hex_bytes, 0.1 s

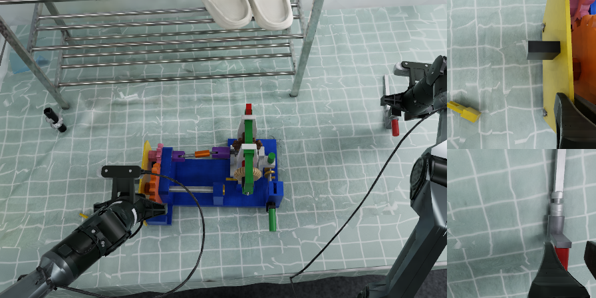R 439 828 486, 1 99 14, 99 1 -12, 35. L -189 787 248, 2 87 49, 100 -1 -2, 4. Camera 899, -1 90 43, 100 1 0

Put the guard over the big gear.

8008008008008008009FD7EA7F981A8127F57FDFFF
